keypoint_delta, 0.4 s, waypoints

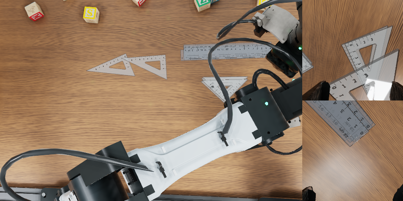R 215 772 201, -1 100 0, 68 1 73, 74. L 115 770 50, 5 100 2, 23 0 -97, 55. Camera 851, -11 99 13, 99 11 0

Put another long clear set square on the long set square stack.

R500495504500501501509497505 L512512497479501500500500495
